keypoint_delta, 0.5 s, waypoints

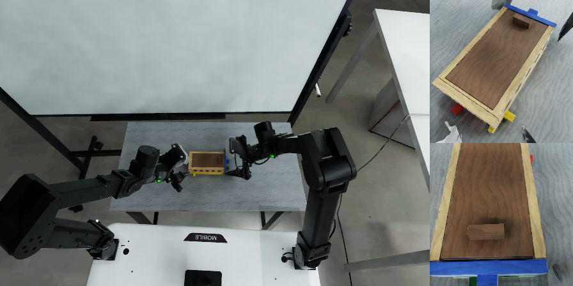R 61 815 400, -78 62 0, 2 3 100, 85. L -98 775 357, 63 64 44, 58 -1 -81, 45. Camera 817, 1 86 51, 100 -1 0

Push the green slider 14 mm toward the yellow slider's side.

R536473506513513517507509474 L466511585515484356576486454
